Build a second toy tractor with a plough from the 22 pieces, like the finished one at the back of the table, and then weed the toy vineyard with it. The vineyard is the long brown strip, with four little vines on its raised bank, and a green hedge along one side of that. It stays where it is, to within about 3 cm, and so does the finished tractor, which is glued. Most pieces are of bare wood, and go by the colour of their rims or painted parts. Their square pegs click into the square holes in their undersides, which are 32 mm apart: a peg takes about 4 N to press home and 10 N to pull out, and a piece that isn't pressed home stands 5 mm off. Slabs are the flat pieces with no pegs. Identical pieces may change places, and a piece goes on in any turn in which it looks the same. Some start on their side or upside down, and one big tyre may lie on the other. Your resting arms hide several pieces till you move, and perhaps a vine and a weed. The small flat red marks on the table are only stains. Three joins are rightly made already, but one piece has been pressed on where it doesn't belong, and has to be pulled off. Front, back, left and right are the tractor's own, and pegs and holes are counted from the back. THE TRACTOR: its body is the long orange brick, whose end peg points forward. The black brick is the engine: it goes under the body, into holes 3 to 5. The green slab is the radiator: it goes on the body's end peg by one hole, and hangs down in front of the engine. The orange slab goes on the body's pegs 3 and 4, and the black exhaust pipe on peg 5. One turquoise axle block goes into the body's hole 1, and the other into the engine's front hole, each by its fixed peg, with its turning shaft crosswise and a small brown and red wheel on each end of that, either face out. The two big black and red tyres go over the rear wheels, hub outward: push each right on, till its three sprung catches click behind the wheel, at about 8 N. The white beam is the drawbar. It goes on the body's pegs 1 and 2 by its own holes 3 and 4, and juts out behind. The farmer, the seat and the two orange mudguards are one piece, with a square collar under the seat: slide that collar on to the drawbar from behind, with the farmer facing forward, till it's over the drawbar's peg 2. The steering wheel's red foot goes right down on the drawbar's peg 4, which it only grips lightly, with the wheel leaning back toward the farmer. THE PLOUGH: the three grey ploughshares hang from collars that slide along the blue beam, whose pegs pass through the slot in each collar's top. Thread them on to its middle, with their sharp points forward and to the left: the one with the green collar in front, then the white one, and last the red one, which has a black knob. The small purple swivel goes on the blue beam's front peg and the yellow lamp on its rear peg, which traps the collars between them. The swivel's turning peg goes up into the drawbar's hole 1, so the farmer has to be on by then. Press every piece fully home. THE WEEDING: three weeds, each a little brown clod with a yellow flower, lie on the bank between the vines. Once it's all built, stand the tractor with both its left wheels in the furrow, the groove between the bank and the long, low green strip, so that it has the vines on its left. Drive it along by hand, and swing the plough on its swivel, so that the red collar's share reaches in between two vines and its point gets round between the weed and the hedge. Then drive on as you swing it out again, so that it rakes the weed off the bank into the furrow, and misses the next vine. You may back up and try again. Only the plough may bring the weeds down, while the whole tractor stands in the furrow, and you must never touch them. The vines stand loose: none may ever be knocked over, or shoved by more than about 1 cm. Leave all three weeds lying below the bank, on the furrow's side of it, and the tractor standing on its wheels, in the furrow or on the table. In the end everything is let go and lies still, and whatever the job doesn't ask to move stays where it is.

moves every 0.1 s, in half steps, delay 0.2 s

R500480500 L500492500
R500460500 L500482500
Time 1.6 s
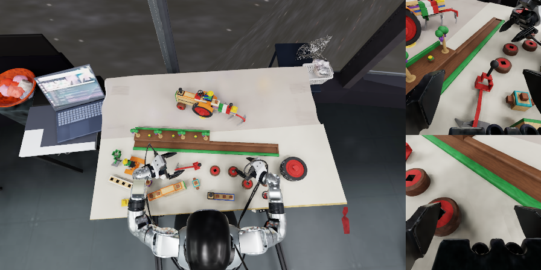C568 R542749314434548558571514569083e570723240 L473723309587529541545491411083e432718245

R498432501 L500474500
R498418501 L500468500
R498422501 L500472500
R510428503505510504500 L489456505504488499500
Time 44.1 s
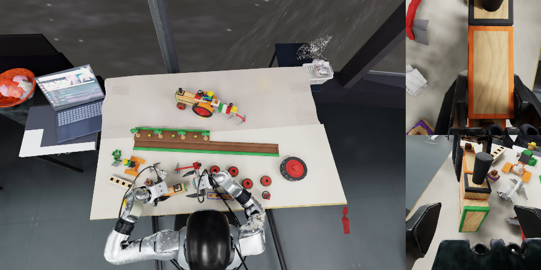C568 R473734282407534484477483596083e551727259 L458743277559579517532496405031e422701225

R480510507489492485500 L448448500517502483490e500482483
R483510517493494483500 L438452500517500490490e497472485
R482508523494496485500 L436452500519498491490
R474506539498498484500 L434458501525500497490
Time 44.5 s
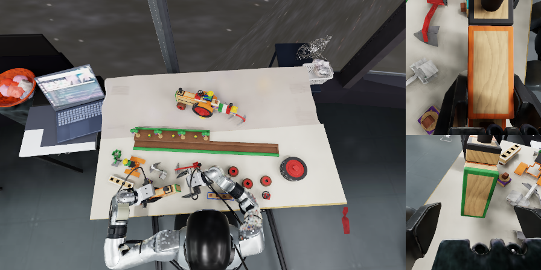C568 R468734282412540474467491594083e544724266 L449735276570569519528498404031e423702220

R466502555504500485500 L430472492527502503490
R463500559507500485500 L433482487526502508490e499478488
R468504548509498491500 L472502486520510508490
R470502534511496495500 L507512493518516504490
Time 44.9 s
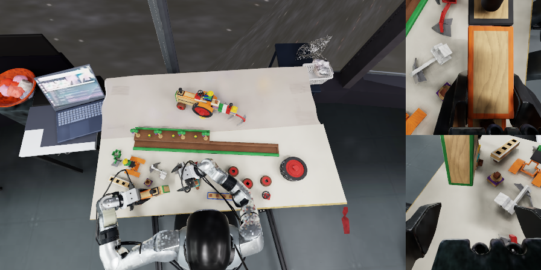C568 R462733289416547472465493593083e537718272 L437731274570567527529508405031e423700218

R473500524512494499500 L524520495514516502490
R477500519512494499500 L521522492508514504490e499484498
R483500515509496499500 L518514494507512503490e496474501
R493500510506498498500 L513510498504508499490
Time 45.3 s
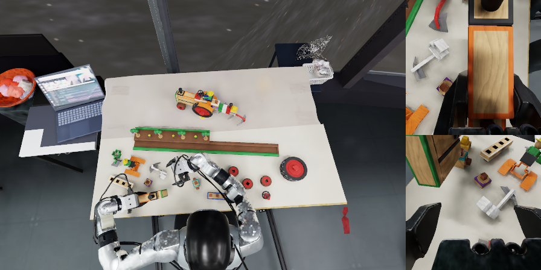C568 R456733295418550472462488592083e530712276 L437734272569567527522517404031e423699216

R497500507 L509506506508502497490
R498500504 L505510504
R497498502 L502512503e495484511
R500498503 L502512503e494480512
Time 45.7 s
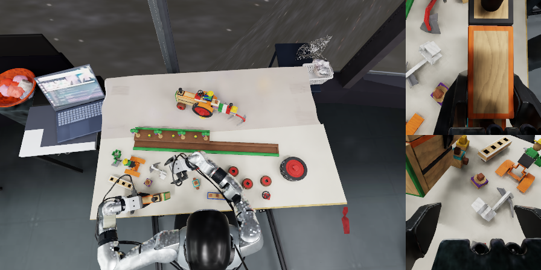C568 R455733296419551473461486591083e527710276 L439737271569568525517518403031e423696217

R500496503 L504508502
L504500505504500495490
L501496504
L499494506
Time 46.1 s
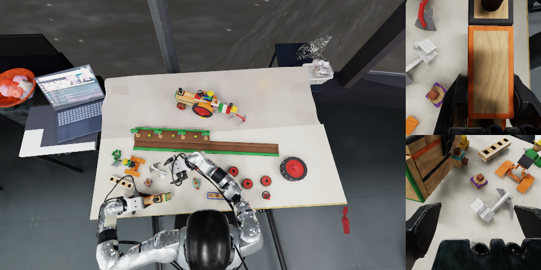C568 R454733296419551473460486591083e527710276 L439741270569568524516518403031e422695218

L501492504
L501492504
L501492504
L501494504
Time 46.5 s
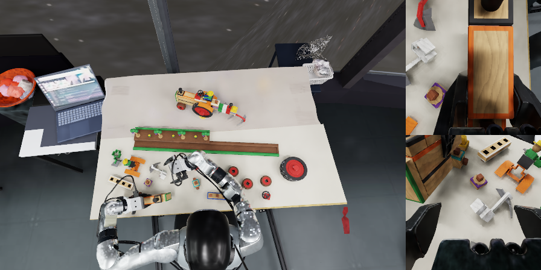C568 R454732296419552473460485591083e527710277 L439741270569568524516518403031e422695218

L498496504
L500496503
hold
hold
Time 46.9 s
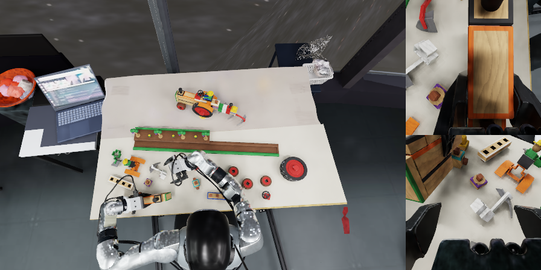C568 R454732296419552473460485591083e527710277 L439740271570567525516519403031e422695218

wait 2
L501506502
L501512502500500503490
L501516502
L498518497
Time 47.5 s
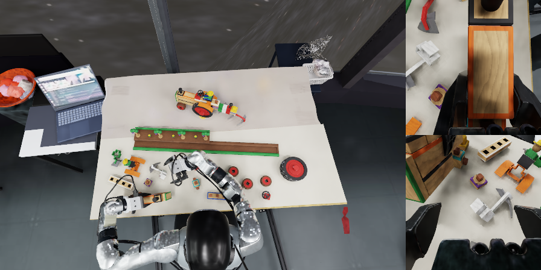C568 R454732296419552473460485591083e527710277 L440740271570567525516520403031e422695218

L501510502e497490510
L502508503e495486511
L505506504494500502490
L506508505491498504490
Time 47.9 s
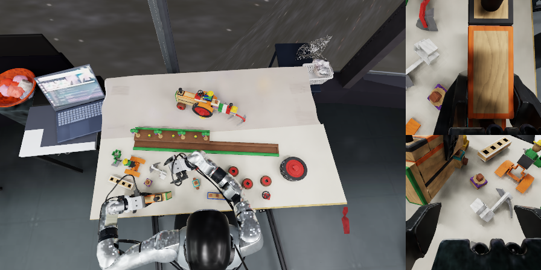C568 R454732296419552473460485591083e527710277 L440742272569568525515520403031e422695219

L506514505482498513490
L507518507477498516490
L504518502482500513490
L503518500484498512490
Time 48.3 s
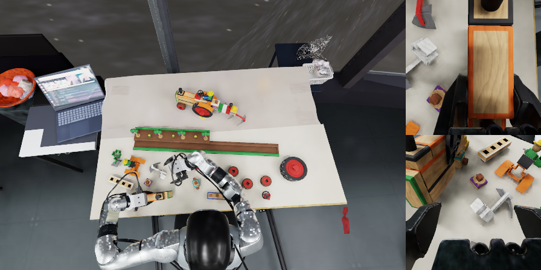C568 R454732296419552473460485591083e527710277 L441743273566573520515514402031e421691222

L503520500484498512490
L501520502481500514490
L500518500484500512490
L499520496484498512490
